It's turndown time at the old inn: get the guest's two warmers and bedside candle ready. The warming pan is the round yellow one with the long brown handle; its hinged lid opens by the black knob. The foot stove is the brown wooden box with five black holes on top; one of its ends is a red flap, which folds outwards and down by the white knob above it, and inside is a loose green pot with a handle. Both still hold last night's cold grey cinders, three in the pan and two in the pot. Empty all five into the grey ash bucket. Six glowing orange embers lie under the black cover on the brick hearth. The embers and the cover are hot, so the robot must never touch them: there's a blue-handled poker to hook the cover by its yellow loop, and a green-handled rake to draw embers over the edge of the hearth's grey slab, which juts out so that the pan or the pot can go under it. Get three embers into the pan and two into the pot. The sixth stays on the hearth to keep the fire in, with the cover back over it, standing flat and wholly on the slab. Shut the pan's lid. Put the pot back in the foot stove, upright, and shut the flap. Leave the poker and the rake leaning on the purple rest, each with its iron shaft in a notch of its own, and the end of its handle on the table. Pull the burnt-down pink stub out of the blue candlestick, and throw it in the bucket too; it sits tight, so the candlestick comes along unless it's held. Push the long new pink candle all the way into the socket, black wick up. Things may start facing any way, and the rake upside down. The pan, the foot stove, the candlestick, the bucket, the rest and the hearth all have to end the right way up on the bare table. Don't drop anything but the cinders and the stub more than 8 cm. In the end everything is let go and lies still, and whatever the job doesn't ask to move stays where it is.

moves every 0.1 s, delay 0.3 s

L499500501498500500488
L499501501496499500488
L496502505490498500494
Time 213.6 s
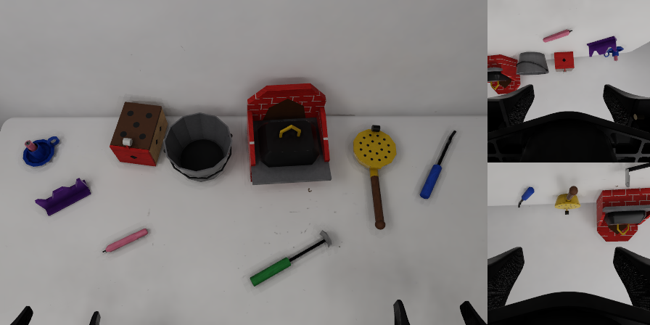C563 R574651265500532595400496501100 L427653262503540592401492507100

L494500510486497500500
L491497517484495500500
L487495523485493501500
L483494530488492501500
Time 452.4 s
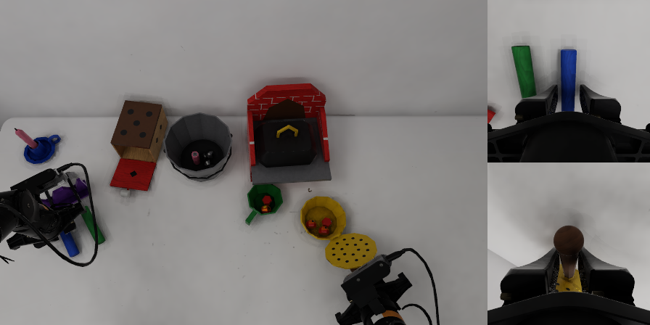C563 R557684282502574567421542456034 L402687304492599512415499448031

R500503497
R500503497
R500502497
R500502497
R500502498
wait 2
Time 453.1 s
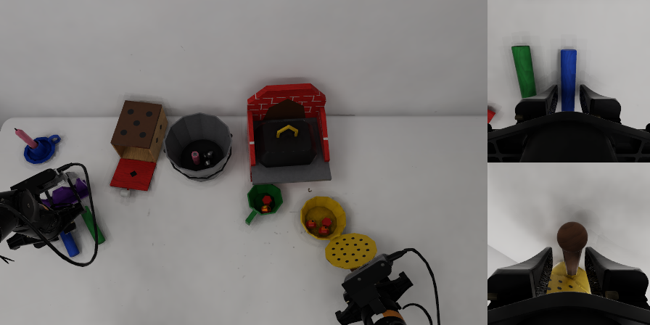C563 R557684282502574567420542456035 L402687304492599512415499448031

hold
R500497498 L501497499
R500494495 L501493497
R500486489 L504483493
R501480484 L506473490
R502478484501501504500 L506475489
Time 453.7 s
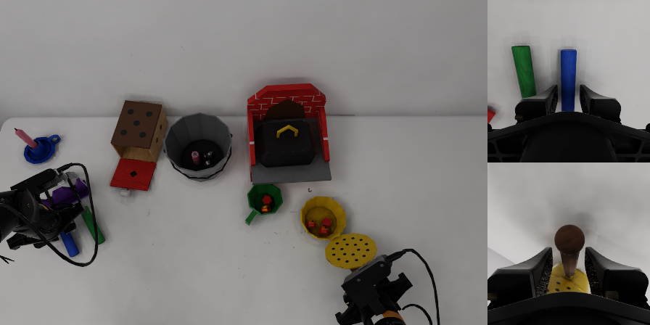C563 R557684281501575566421542454035 L402687304492599512415499448031

R503479486501501507500 L505482489
R502482492501500511500 L504492490
R502485497502499513500 L503497493
R503488500502499512500 L502500494
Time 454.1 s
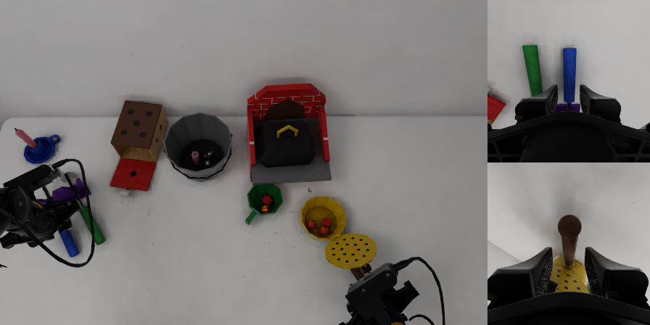C563 R557678276499574567420540454035 L403679302492599513414499448031

R501489501503498511500 L501501494
R500490501502499509500 L501501494
R500491502502499508500 L501501495
R501492502502500507500 L500500496
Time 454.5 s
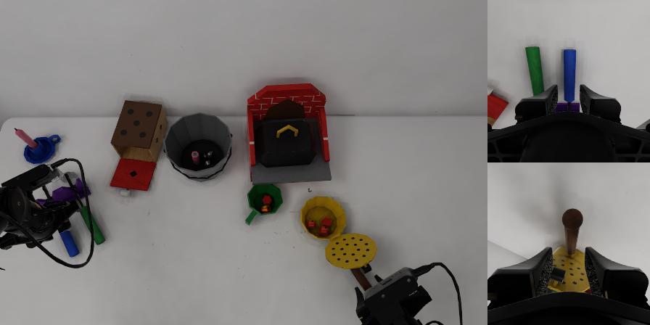C563 R558674275489573568416530454035 L404679302492599513414499448031

R501492502502500507500 L500500498
R501492502502500506500
R501492502502500506500
R502492502502500506500
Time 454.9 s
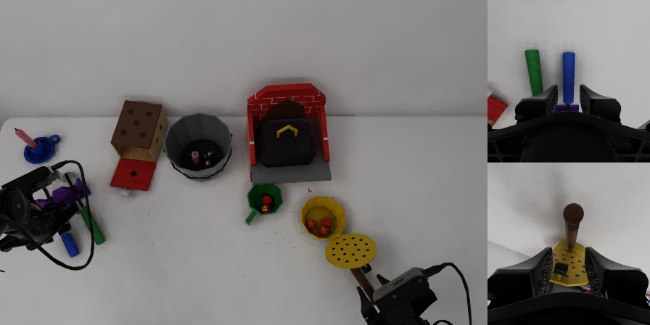C563 R558673275483571568415524453035 L404679301492599512415499448031

R502492502502500507500
R501491502503500508500
R499489503504499509500
R499487503504498511500
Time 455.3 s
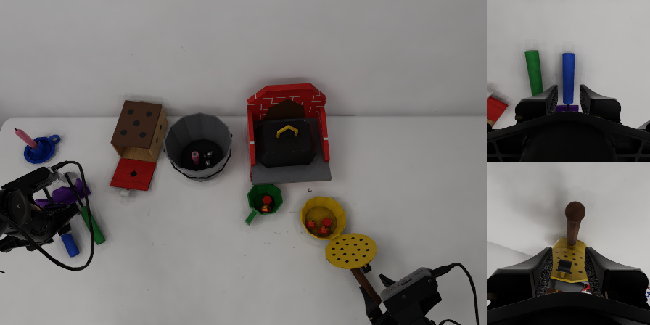C563 R559672275479570568414520453035 L404679301492599512415499448031

R499486503504498513500
R497488502503497510500
R496488501503497510500
R499489501502498511500
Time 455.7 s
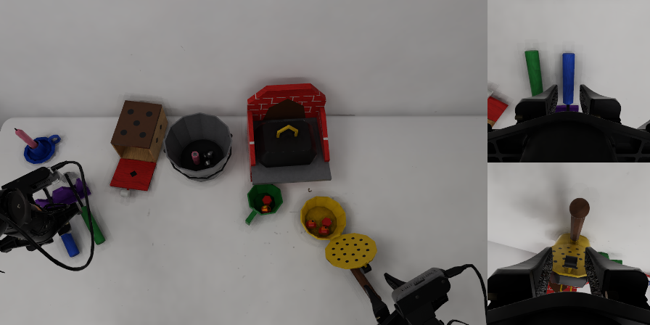C563 R560669276473566570412512454035 L404679301492599512415499448031

R499489502502498511500
R498489502502498509500
R499490503502498508500
R500492505502499505500
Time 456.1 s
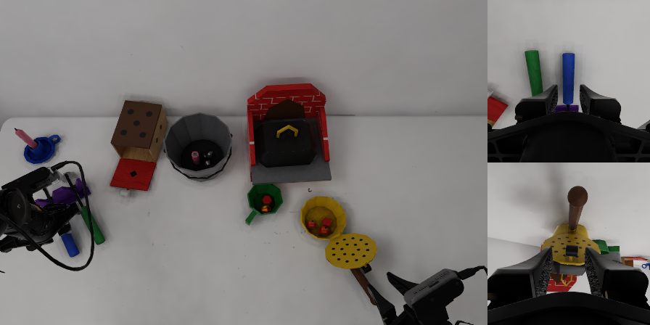C563 R560667275466562571412506453035 L404679301492599512415499448031

R500493505502500503500
R501494505
R501494505
R501494505
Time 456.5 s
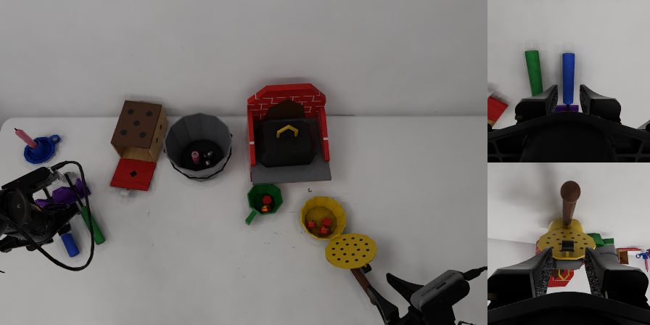C563 R559666275460559570413500451035 L404679301492599512415499448031

R501495504
R501497503
R501498502
hold
hold
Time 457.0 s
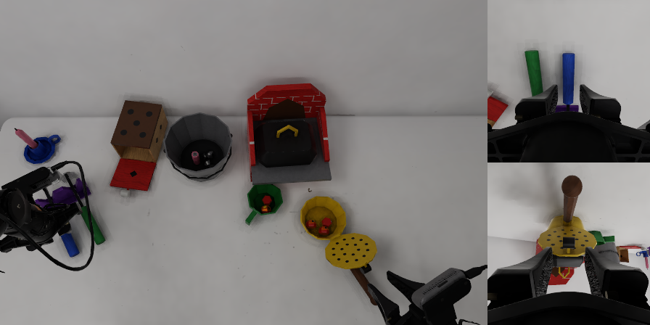C563 R560665276460558571413500451035 L404679301492599512415499448031

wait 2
R499501501
R498502503
R496505506500502501500
R494509509500503500500
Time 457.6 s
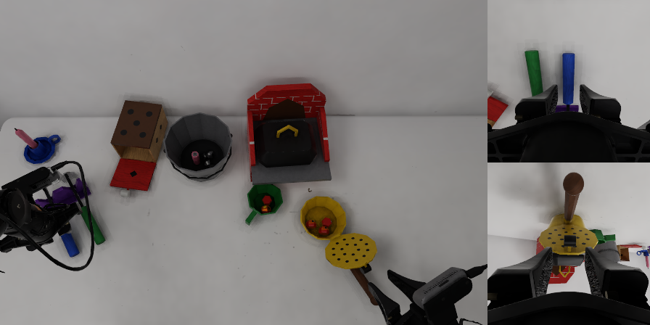C563 R560664276460558571413500451035 L404679301492599512415499448031

R494512510500504499500
R495514507499504499500
R496514504498503499500
R498512501498502499500
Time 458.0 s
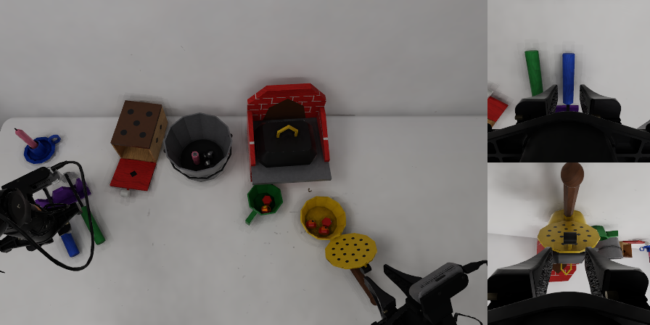C563 R558665280460555573412499453035 L404679301492599512415499448031

R497510500
R496510500
R494509501
R495507500
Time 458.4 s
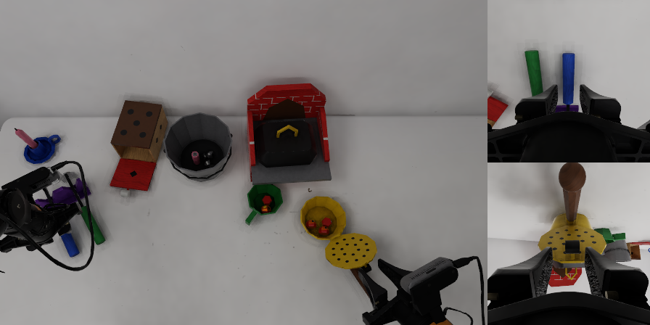C563 R557668282463557574410498457035 L404679301492599512415499448031

R496506500499499499500
R496504500
R496503499
R497502499
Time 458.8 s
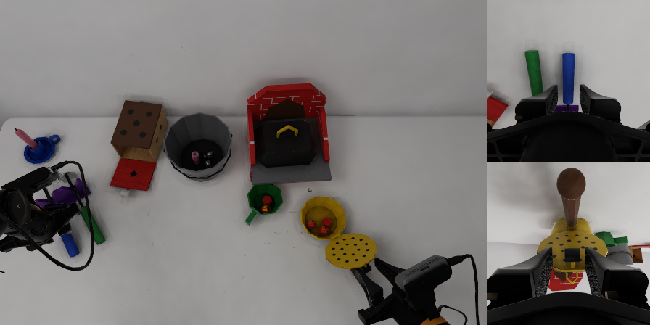C563 R557670283464557573410497458035 L404679301492599512415499448031

R498502499
R498502499
R498502499500498498475
R498501499500499499475
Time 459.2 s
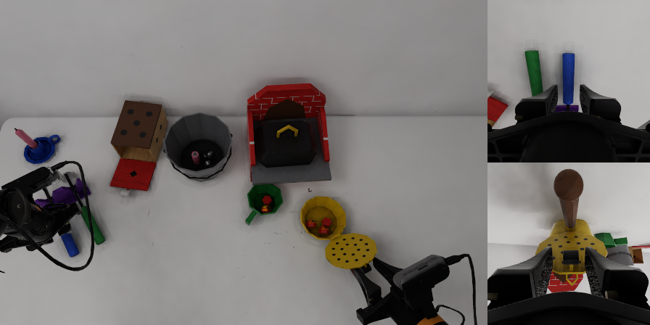C563 R556671283464558573409497458035 L404679301492599512415499448031

R499501499500500499486
R500501499500500500494
R500501499500500499495
R500501499500500500495
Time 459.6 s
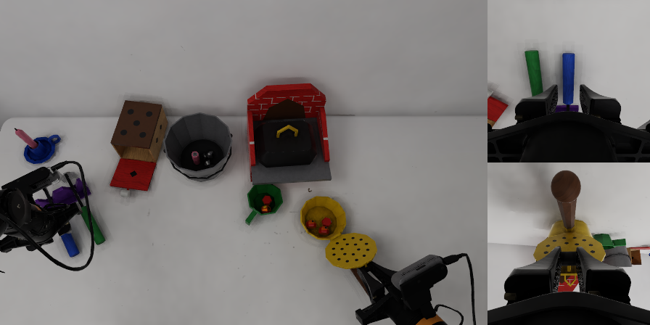C563 R556671283464558573410498457016 L404679301492599512415499448031

R500501499500500500505
hold
hold
hold
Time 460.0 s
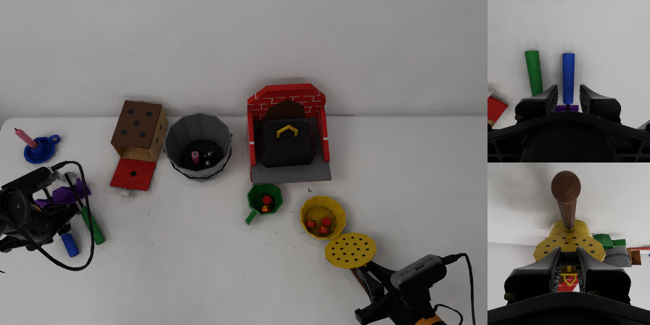C563 R556671283464558573410498456016 L404679301492599512415499448031

R499498500
R498495501499499500500
R496488506498500500500
R494481512497500499500
R491476518497499498500
R490475521496500498500
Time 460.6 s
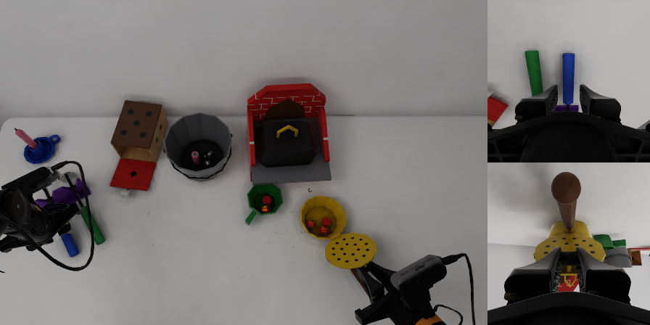C563 R555671283464559572410498457016 L404679301492599512415499448031

R489477524497500498500
R489480525497501498500
R488483526497501498500
R488486528497501498500
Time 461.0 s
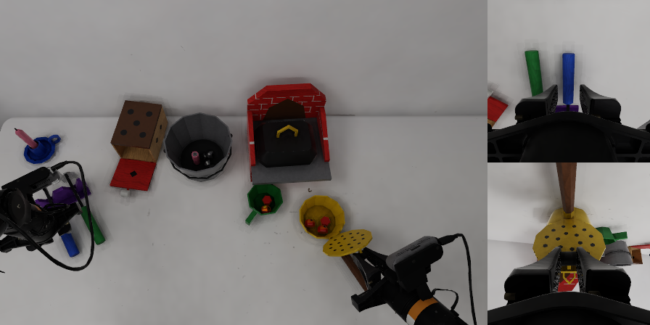C563 R553665289464562570410497456016 L404679301492599512415499448031

R488491529497501498500
R488494529497501498500
R488497529497501498500
R489500528497501497500
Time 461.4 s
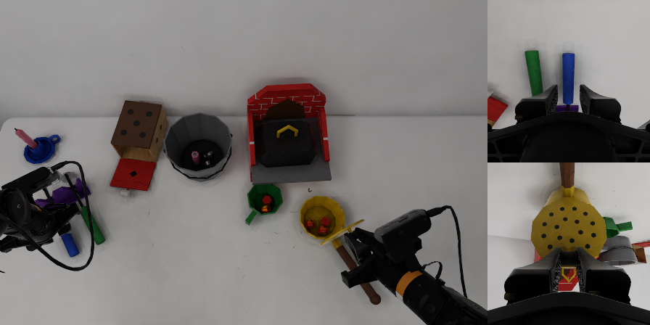C563 R548660298465566567410497456016 L404679301492599512415499448031

R490504527497501497500
R490506526498502497500
R491508524498502498500
R492510523498502498500
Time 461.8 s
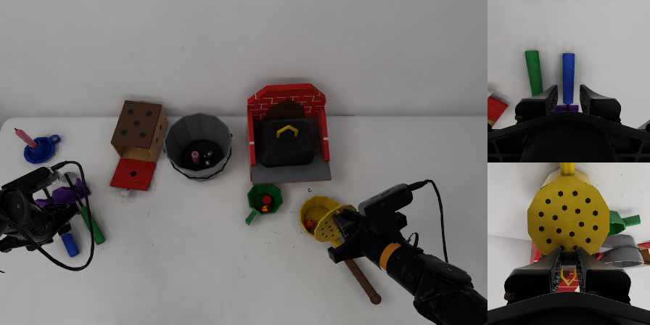C563 R543661306466569564410498456016 L404679301492599512415499448031

R494512521498502498500
R495514520497502498500
R496515518498502498500
R497516516498502498500
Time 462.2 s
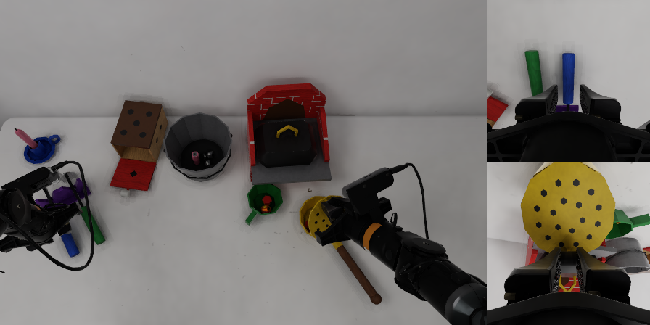C563 R540664312467571562411498455016 L404679301492599512415499448031

R498517514498502497500
R499517512498502497500
R501511508498502497500
R502511506499502498500
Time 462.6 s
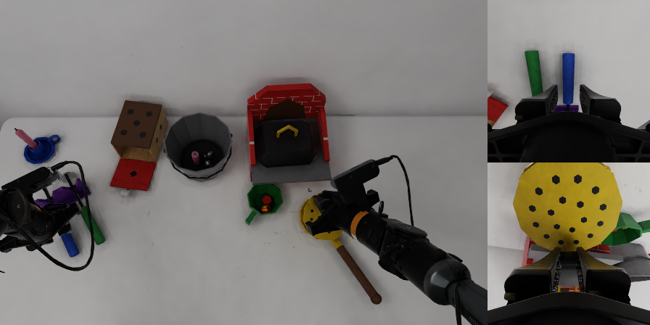C563 R537671318468574560411497455016 L404679301492599512415499448031

R502510506499502498500
R502511506499502498500
R502506505
R501504504
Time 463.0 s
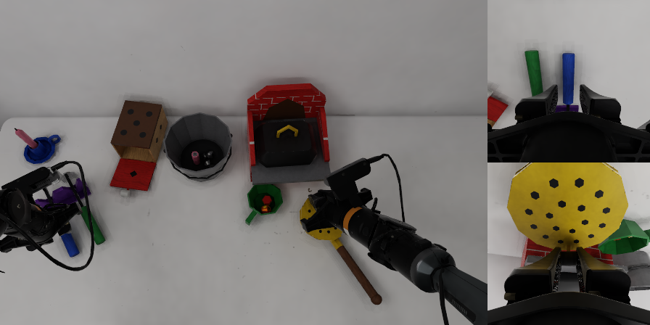C563 R537675319469575558410498456016 L404679301492599512415499448031

R501504504499501498500
R501506505
R501505504
R501503504
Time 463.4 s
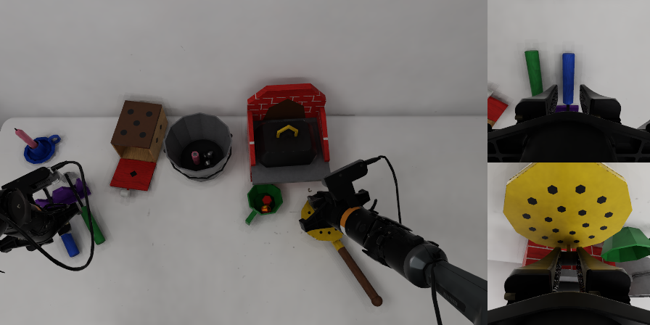C563 R537678320470576557410498456016 L404679301492599512415499448031

R502504503
R502504502
R502504502
R502504501
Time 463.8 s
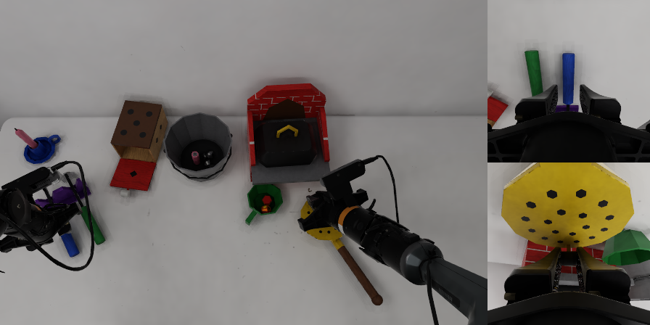C563 R536679321471576557410498456016 L404679301492599512415499448031

R502504501
R502504500498500499519
R502503500498500499519
R501502500499501499511
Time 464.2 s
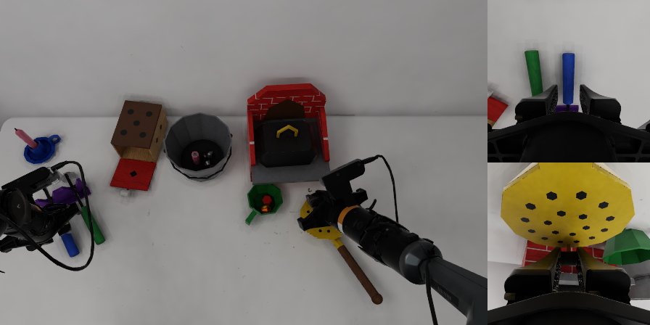C563 R536679321471576558410498456016 L404679301492599512415499448031

R501497503
R501497502
R501497502
R500497501
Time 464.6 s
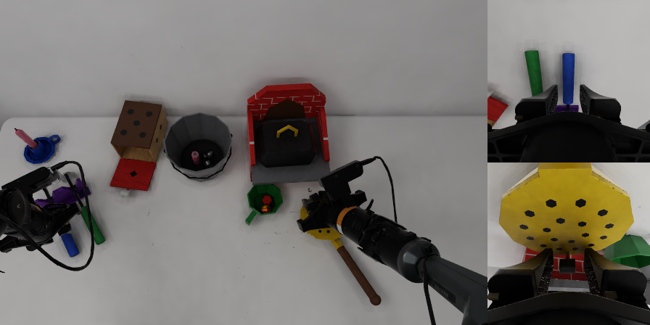C563 R537681320472578556410498457034 L404679301492599512415499448031

R499497501
R499498500
R499498500
R500498500
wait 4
R500497499 L504499500502502500500
R501495497 L507498500503503500500
R504491492 L519497502507508501500
R506487487 L529495505511512501500
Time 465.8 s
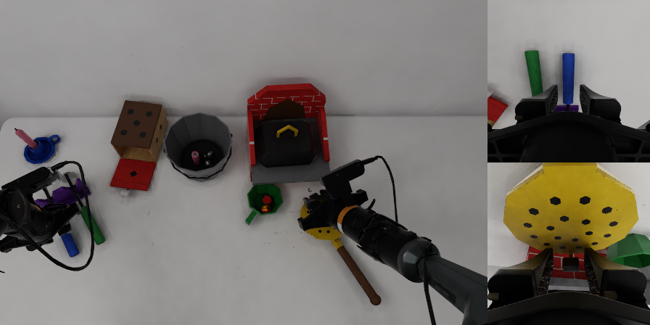C563 R537680321472577557410499457034 L404679300492599512415499448031

R508487484 L539494506514516501500
R509488484 L543493507515518501500
R508493488 L545493507516518501500
R508497492 L545493507516518501500
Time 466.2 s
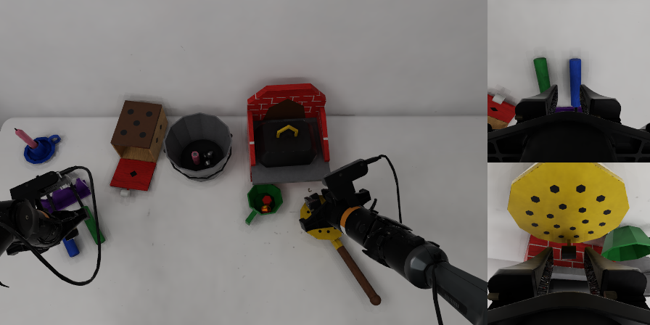C563 R537676319471576558410499457034 L410678300492598519411501455031

R506501495 L545494507516518500500
R506503497 L545494507516518500500
R505504498 L546494507516518499500
R505504498 L546494507516518499500
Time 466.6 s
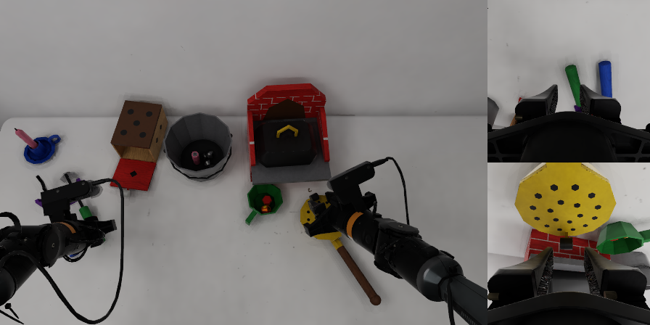C563 R538672316470576558410498456034 L425676300497593537403506477031

R505504498 L546494506515518499500
R505503498 L545495506515517499500
R503502499 L545496506515516499500
L545497505514516498500
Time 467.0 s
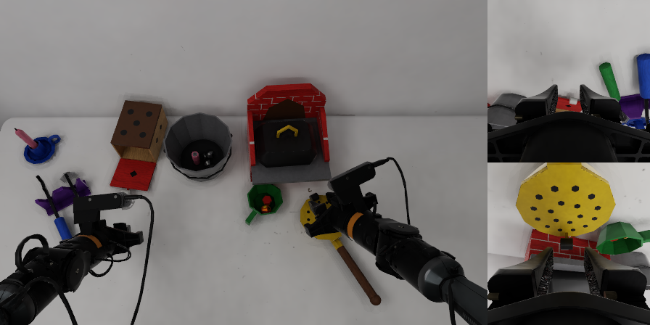C563 R538672316471576557410498456034 L439676301507586550400509498031

L546499505513516498500
L546501503512516498500
L546502503512515498500
L546503503513515498500
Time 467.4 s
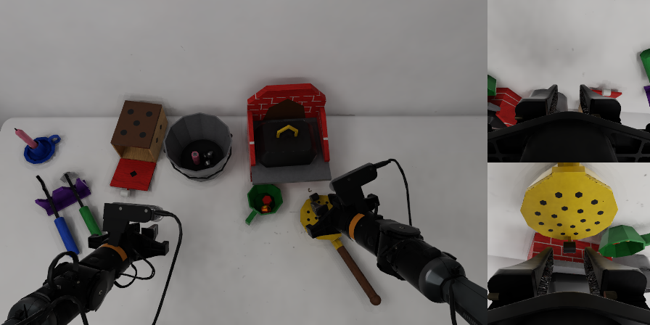C563 R539673316472577557410499457034 L453675303518578560402509517031

L546504503513514498500
L545504503513513498500
L544504503512513498500
L544504503513512498500
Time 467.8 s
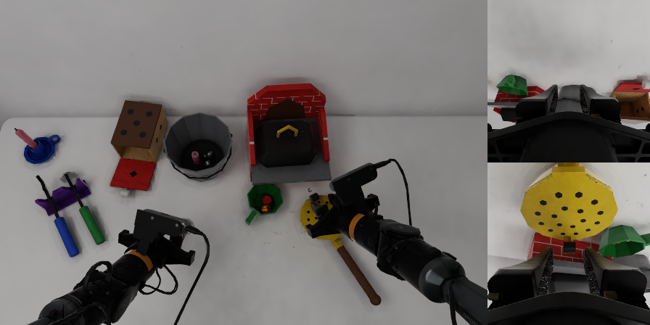C563 R539673316472577557410499457034 L468676303530570565407508535031

L543502505513511497500
L541500507513510497500
L534498507511507496500
L528498506510506497500
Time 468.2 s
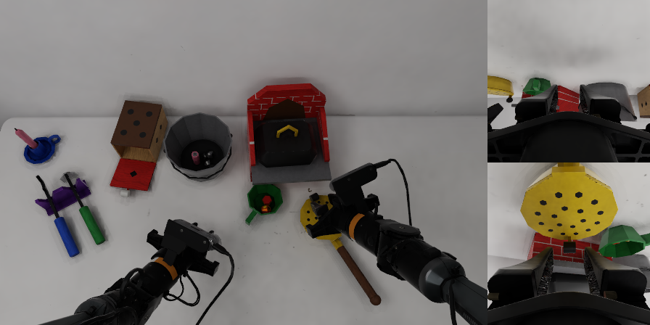C563 R539673316472577557410499457034 L481680302540562567413504549031

L523498506508504497500
L520498506507503497500
L517498505506503498500
L515497505506502498500
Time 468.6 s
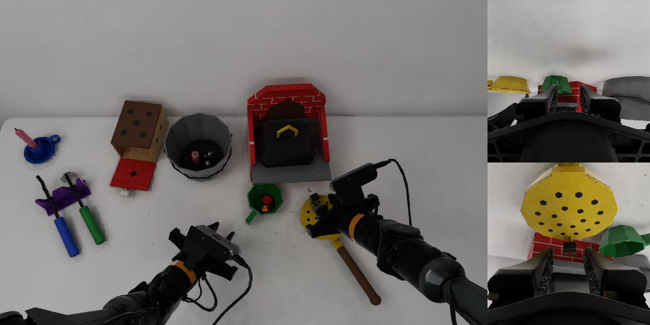C563 R539673316472577557410499457034 L490681303547556569417502556031

L514497505506502498500
L511497505505502498500
L511497504505502498500
L512497504505502498500
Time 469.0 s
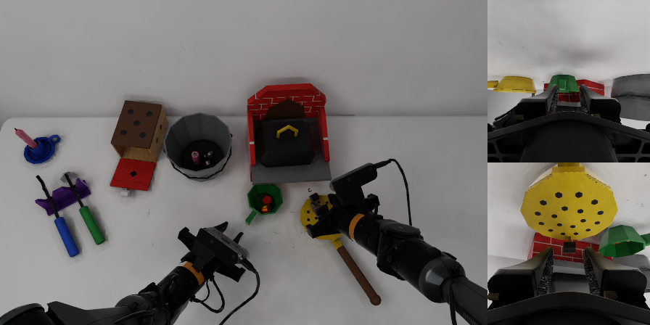C563 R539673316472577557410499457034 L494681303550552569419500558031

L512497503504502498500
L509497504504501498500
L506496504503500499500
L505496504503500499500
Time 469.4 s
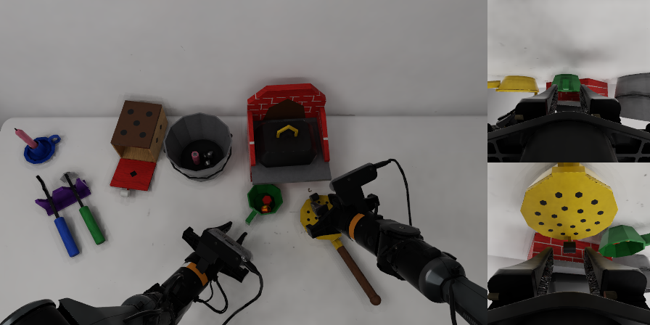C563 R539673316472577557410499457034 L496682304551550570420500559031

L505496504
L505496504
L504497503
L502498502
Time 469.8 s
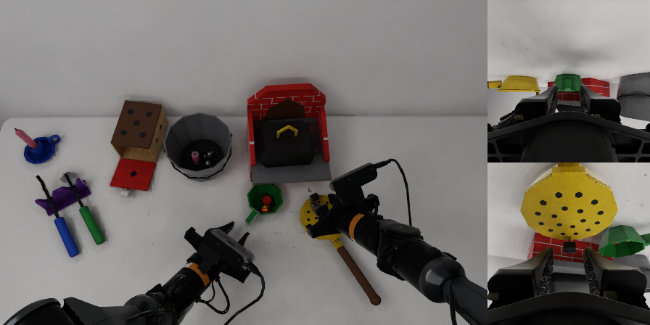C563 R539673316472577557410499457034 L496682304552550570420500560031

hold
hold
hold
hold
